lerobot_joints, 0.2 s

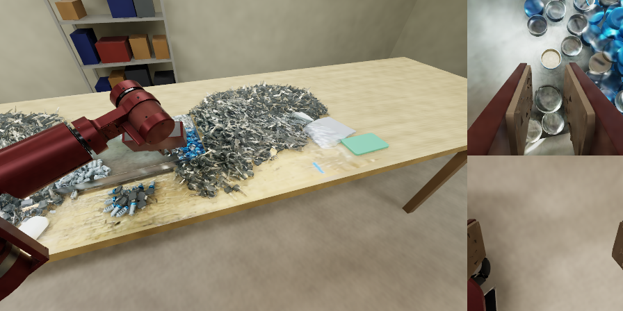R joints 119 -75 -87 -77 18 53 -10, 339 -412 -437, 14 -1 -99, 4 -100 2, 74. L joints -41 97 -15 -38 -51 78 -54, 901 206 44, 49 8 -87, 15 -99 0, 16. Base. Camera 431 2 452, 74 0 -67, 0 -100 0
{"right_j1.pos": 118.7, "right_j2.pos": -75.3, "right_j3.pos": -86.9, "right_j4.pos": -76.8, "right_j5.pos": 17.8, "right_j6.pos": 52.9, "right_j7.pos": -9.9, "right_grip.pos": 100, "left_j1.pos": -41.2, "left_j2.pos": 97.2, "left_j3.pos": -14.6, "left_j4.pos": -38.3, "left_j5.pos": -51.1, "left_j6.pos": 77.8, "left_j7.pos": -54.3, "left_grip.pos": 22, "forward.pos": 0.0, "left.pos": 0.0, "turn_left.pos": 0.0}

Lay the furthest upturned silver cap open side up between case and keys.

{"right_j1.pos": 118.7, "right_j2.pos": -75.3, "right_j3.pos": -86.9, "right_j4.pos": -76.8, "right_j5.pos": 17.8, "right_j6.pos": 52.9, "right_j7.pos": -9.9, "right_grip.pos": 100, "left_j1.pos": -42.3, "left_j2.pos": 97.0, "left_j3.pos": -15.1, "left_j4.pos": -38.8, "left_j5.pos": -51.5, "left_j6.pos": 79.0, "left_j7.pos": -54.2, "left_grip.pos": 13, "forward.pos": -0.2, "left.pos": 0.0, "turn_left.pos": 0.0}
